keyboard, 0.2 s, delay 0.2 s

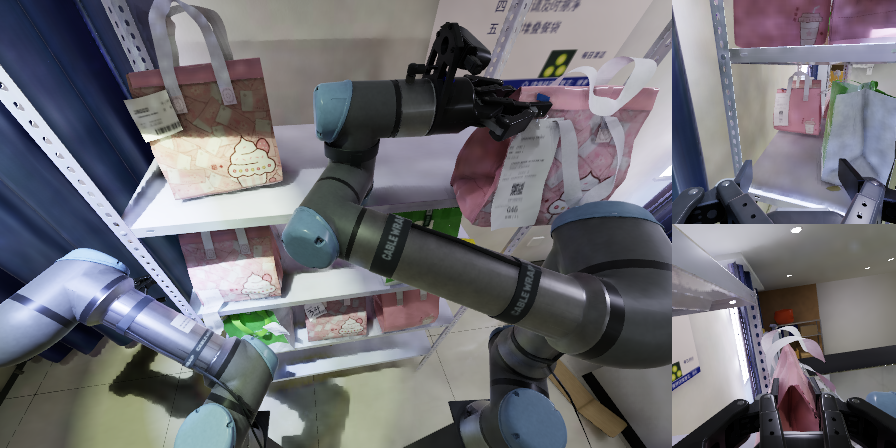R 294 160 405, 99 1 13, 13 14 -98, 33. L -631 891 520, 90 17 39, 40 -1 -92, 88. Camera 1140, 0 72 69, 100 -1 0

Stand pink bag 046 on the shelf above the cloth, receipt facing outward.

R> a7 f2 w44 x33
